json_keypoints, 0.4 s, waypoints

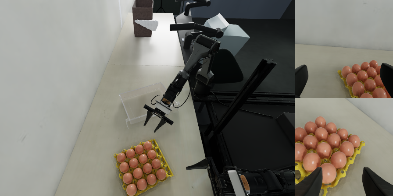R 329 55 140, 51 73 -46, 85 -50 15, 52. L 185 309 224, 99 8 -12, 9 -99 5, 98. Camera 330 399 736, 3 -66 -75, -100 -5 0
{"right": {"points": [267.6, -32.6, 195.2, 298.3, 72.9, 135.1, 359.3, 36.9, 145.8]}, "left": {"points": [66.2, 299.7, 238.6, 190.1, 250.7, 226.8, 179.7, 368.3, 220.7]}}

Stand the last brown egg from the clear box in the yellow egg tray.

{"right": {"points": [263.5, -35.8, 193.7, 294.8, 67.8, 130.7, 355.4, 31.7, 141.8]}, "left": {"points": [66.3, 299.5, 238.6, 190.2, 250.5, 226.8, 179.8, 368.0, 220.6]}}
